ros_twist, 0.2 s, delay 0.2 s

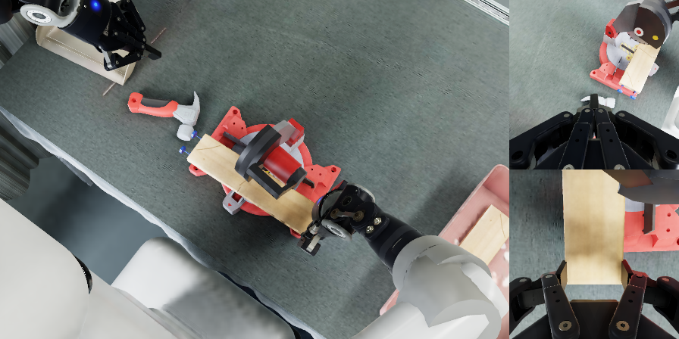R 375 -155 75, 0 18 -98, 100 1 0, 61. L 426 222 249, 30 -54 -79, -88 -48 0, 0. Camera 138 -179 1102, 24 16 -96, 56 -83 0

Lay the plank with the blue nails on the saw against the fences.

right_twist: {linear: {x: 0.019, y: 0.019, z: -0.007}, angular: {x: 0.00, y: 0.00, z: 0.00}}
right_gripper: {position: 0.020}
left_twist: {linear: {x: 0.000, y: 0.000, z: 0.000}, angular: {x: 0.00, y: 0.00, z: 0.00}}
left_gripper: {position: 0.000}
